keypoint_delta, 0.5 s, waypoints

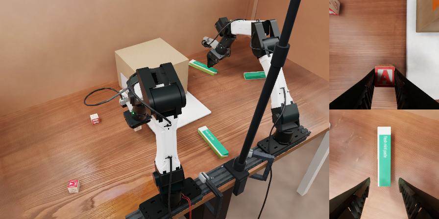R 241 782 1272, -30 92 26, 67 1 75, 61. L -117 803 841, -20 91 35, 86 -1 51, 30. Camera 844, 0 65 76, 100 1 0

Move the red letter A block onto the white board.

R500500500502499505497499497 L519510510427493478489491498
